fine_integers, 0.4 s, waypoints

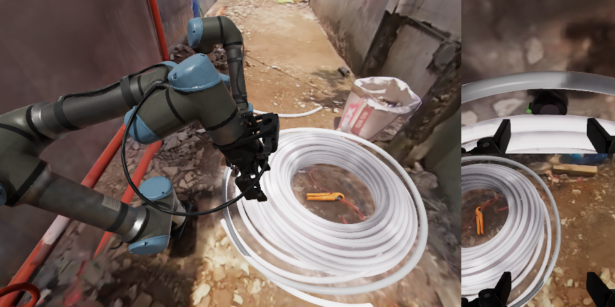R 380 -488 581, 50 2 -86, 3 -100 -1, 88. L 204 -28 107, 20 -2 -98, 12 99 0, 87. Camera 372 -802 998, -17 68 -71, 97 24 0
37998,-48818,58090,-30183,-461,-8156,8759,20444,-2780,10745,1835,29368,-186,8705

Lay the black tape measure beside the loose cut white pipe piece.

38000,-48821,58091,-30184,-459,-8156,8760,21801,-2953,4860,1937,28885,-256,8758
